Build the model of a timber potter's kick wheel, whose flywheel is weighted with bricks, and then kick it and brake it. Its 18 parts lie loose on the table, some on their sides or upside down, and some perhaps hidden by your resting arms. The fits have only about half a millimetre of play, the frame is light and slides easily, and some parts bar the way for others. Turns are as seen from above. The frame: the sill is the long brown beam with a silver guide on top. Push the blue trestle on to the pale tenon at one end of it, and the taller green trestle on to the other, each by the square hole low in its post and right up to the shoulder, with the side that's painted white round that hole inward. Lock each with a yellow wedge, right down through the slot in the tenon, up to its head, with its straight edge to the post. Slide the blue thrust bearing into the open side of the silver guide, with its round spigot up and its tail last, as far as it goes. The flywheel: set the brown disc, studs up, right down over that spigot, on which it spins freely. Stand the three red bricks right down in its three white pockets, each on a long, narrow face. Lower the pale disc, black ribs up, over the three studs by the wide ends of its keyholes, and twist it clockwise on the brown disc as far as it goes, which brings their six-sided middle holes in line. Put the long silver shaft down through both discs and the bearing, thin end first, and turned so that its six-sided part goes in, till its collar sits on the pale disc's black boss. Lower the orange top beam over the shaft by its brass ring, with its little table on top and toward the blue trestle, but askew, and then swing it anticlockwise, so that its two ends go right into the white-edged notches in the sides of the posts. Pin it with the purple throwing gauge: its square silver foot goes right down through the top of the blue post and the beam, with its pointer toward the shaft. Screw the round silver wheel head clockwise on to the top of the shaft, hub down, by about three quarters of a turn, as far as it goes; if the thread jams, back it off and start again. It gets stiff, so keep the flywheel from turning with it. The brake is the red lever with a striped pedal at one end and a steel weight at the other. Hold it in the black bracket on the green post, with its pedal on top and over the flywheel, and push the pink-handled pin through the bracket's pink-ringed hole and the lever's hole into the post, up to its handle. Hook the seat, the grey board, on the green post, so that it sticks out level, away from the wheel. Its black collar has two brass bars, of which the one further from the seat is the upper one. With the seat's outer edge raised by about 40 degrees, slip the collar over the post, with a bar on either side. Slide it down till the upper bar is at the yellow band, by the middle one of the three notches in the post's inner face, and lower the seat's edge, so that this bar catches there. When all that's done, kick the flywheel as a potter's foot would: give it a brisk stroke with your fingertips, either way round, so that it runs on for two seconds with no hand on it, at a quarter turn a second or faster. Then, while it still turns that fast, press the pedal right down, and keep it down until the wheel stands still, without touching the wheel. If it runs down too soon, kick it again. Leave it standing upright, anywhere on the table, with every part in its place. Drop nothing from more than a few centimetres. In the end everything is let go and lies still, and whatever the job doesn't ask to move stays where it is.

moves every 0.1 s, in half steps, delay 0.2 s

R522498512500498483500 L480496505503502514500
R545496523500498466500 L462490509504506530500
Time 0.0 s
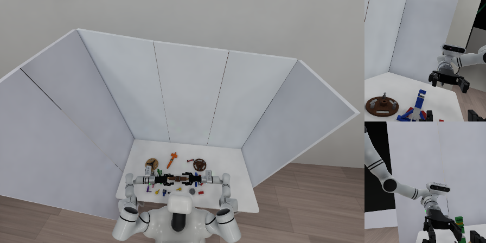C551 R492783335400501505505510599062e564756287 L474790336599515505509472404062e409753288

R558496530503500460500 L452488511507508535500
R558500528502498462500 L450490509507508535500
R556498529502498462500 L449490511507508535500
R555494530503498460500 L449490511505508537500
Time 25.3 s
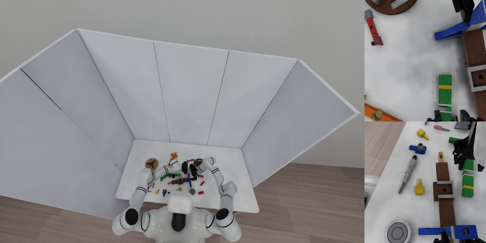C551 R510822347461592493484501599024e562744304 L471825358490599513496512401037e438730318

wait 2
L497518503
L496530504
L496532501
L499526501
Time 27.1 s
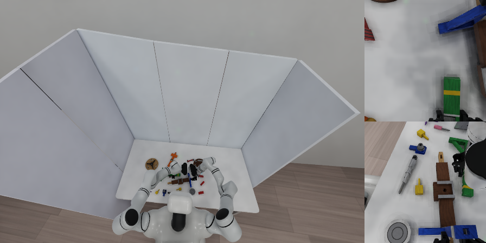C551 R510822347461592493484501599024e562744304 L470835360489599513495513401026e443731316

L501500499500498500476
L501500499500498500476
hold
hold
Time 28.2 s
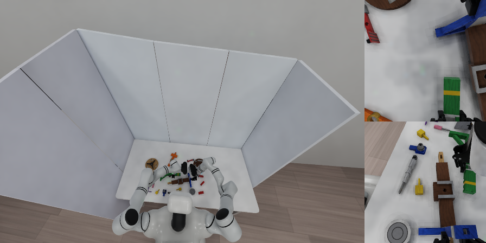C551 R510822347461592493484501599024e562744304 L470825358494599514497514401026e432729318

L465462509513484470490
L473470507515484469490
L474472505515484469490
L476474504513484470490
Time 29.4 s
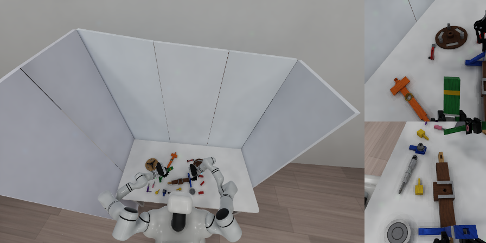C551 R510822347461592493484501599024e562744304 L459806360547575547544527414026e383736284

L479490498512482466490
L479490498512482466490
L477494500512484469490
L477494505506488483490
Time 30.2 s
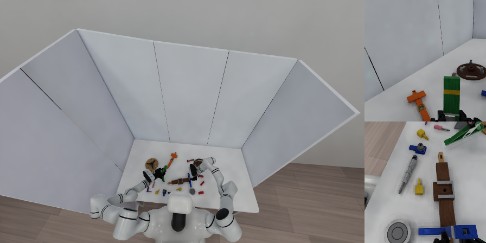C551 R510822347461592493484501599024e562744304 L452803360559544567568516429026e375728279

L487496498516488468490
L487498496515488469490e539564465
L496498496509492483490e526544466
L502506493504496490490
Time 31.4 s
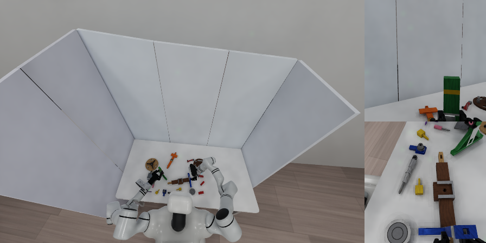C551 R510822347461592493484501599024e562744304 L446805360557510581582500442026e390747273

hold
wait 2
L503504500499500501490
L503510500
L501512501499500504490
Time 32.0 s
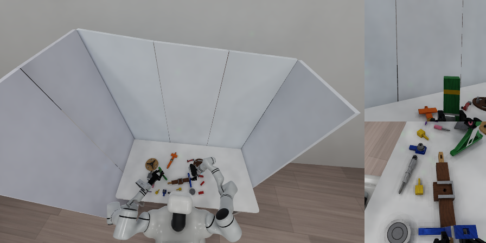C551 R510822347461592493484501599024e562744304 L446805360557510581582500442026e390747273

L501512501
L501508501
L500504500
hold
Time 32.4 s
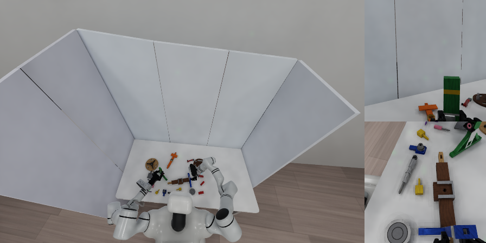C551 R510822347461592493484501599024e562744304 L446808360557512582582501443026e391748273

L501500499500500500517
L501500499500500500517
L501500499500502500515
hold
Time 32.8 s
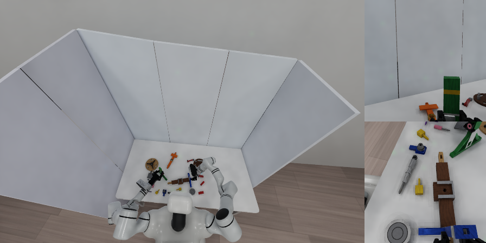C551 R510822347461592493484501599024e562744304 L446808360557512582582501443038e391748273

hold
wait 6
L486496480
L474494464497500503500
L472498466
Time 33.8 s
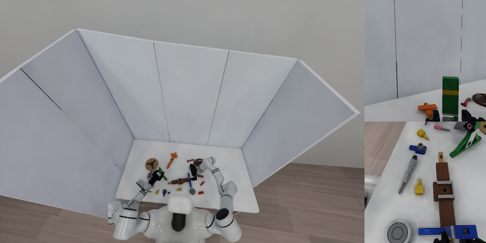C551 R510822347461592493484501599024e562744304 L446807360557512581582500442042e391747273

L482496481487502513500
L489492489477506519500
L482488496473506524500
L480492497473506527500e448424489
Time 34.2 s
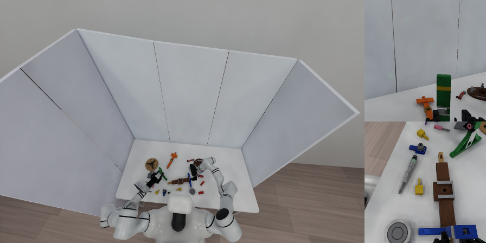C551 R510822347461592493484501599024e562744304 L443805354559523578580501440042e382739269

L486492497473506524500e460434494
L487494496473506524500
L490494498471506525500
L494490503473506524500
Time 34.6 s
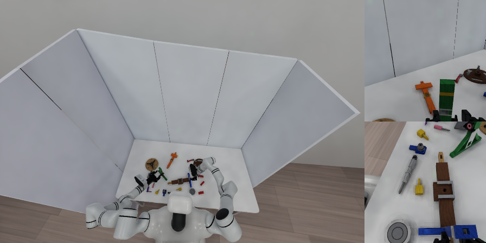C551 R510822347461592493484501599024e562744304 L441804353555548568577502436042e372726269

L499492501473508524500
L500496500473508524500
L503494503473508524500e505486554
L503492506474508525500
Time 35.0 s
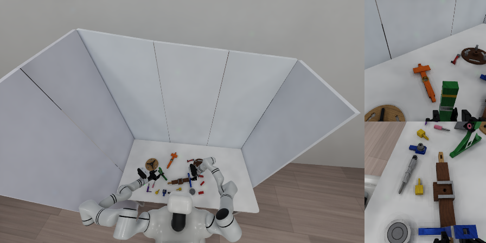C551 R510822347461592493484501599024e562744304 L440803354548569554574502432042e371719274

L506490506474508522500
L504490507474508522500
L501492507486504514500
L503496503497502506500
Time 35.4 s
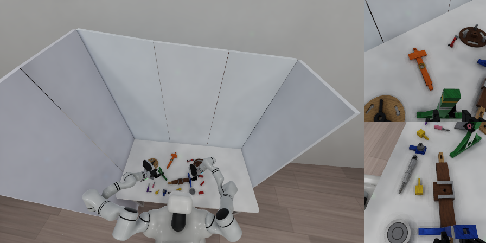C551 R510822347461592493484501599024e562744304 L441802355537585536570500429042e373715287

L499502496
hold
hold
hold
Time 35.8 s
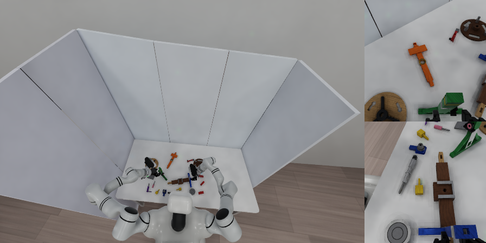C551 R510822347461592493484501599024e562744304 L441801356535587535570501428042e374713292

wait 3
L506514506503500494500
L513526510507502490500
L510530507506500492500
L510522507504498493500
L507512504
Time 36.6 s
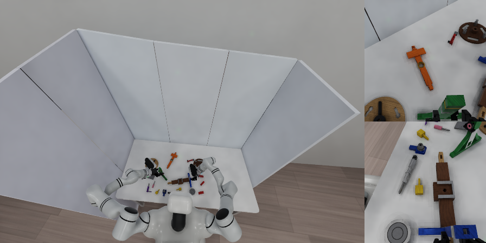C551 R510822347461592493484501599024e562744304 L442804357539584537569500427042e375716290

L504512501
L504512504501500499500
L506514506
L506512506
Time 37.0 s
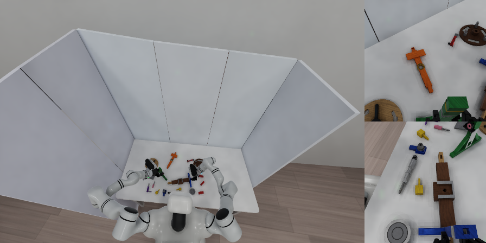C551 R510822347461592493484501599024e562744304 L444807358541582539569500428042e375719290

L504512504
L504508504
L503506503501500499488
L501504504503500500488
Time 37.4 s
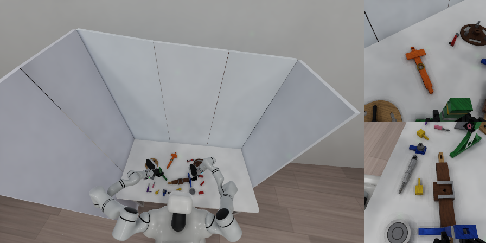C551 R510822347461592493484501599024e562744304 L445809359541582539569499428042e376721290

L499502501500500500463
L499502499500500500469
L499502499500500500478
L499502499500500500478
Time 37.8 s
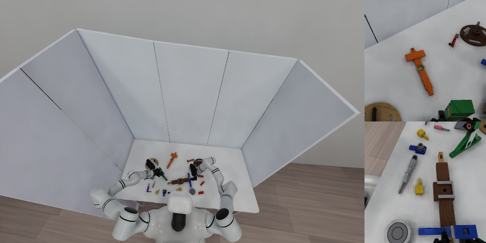C551 R510822347461592493484501599024e562744304 L445809359542582540569500428024e377722290

L499502499500500500478
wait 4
L501488496500512500490
L504476490500524500490
L502478493500528500490
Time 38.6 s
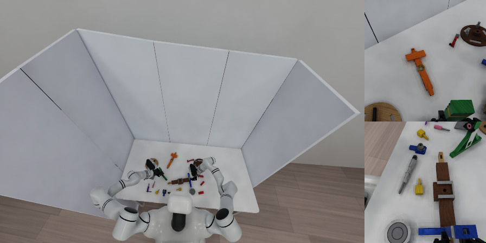C551 R510822347461592493484501599024e562744304 L446809358543582538565500424024e376720290

L506486494501532499490
R499500501500506500490 L507494490499534499490
R500498503500510500490 L510492490497534497490
R501500501501512501490 L519494488499534496490
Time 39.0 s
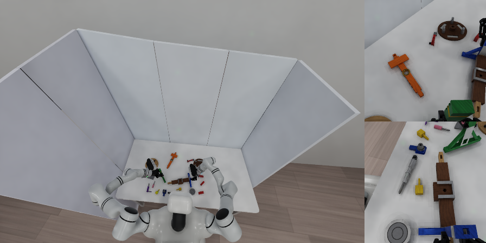C551 R510822347461592493485501599024e563744304 L446807355550582528547501412024e376717292

R500500503501512501490 L520498486499534496490
R500500500500512500490 L524500485499536499490
R497500500500512500490 L526500489499532499490
R497500500500508500490 L523498495500522497490
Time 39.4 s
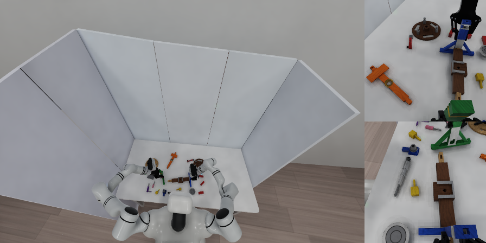C551 R511821348461592498494500600024e564746302 L448807352556582511519500402024e380720297

L517500497500514497490
R499500501500504500490 L517500497500512500490
R499500501500506500490 L518500499500510500490
L517500497501510499490
